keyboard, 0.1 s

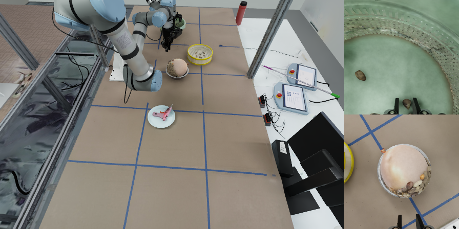R -32 784 1151, 0 100 0, -56 0 -83, 27. L -6 973 1702, 0 100 0, 1 0 -100, 26. Camera 995, 0 82 58, 100 0 0

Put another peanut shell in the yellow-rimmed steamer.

-
